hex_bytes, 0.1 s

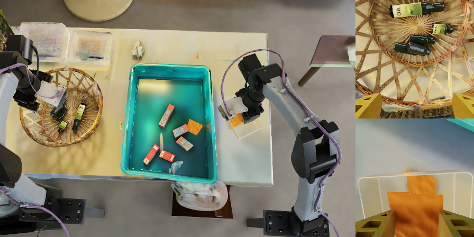R 214 1033 344, -19 97 -14, -42 5 90, 36. L -425 935 371, -3 100 5, -33 4 -94, 63. Camera 1116, 0 95 30, 100 0 0

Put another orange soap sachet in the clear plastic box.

7DE7F584E800800800A6B800800800800800800518
